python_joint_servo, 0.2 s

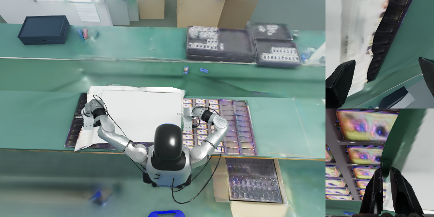R joints -89 -57 84 -5 -25 -33 63, 298 -99 27, 26 1 -96, -7 100 -1, 9. L joints -128 82 -139 45 102 -73 17, 221 494 121, 5 55 -83, -31 80 51, 82. Camera -194 19 1089, 46 2 -89, 6 -100 0
right.servo_j([-1.556, -0.992, 1.464, -0.083, -0.434, -0.574, 1.096])
right.gripper.move(0.009)
left.servo_j([-2.242, 1.433, -2.433, 0.791, 1.774, -1.270, 0.292])
left.gripper.move(0.082)

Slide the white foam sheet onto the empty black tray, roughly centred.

right.servo_j([-1.543, -0.985, 1.470, -0.075, -0.439, -0.567, 1.091])
right.gripper.move(0.000)
left.servo_j([-2.245, 1.401, -2.410, 0.824, 1.733, -1.324, 0.267])
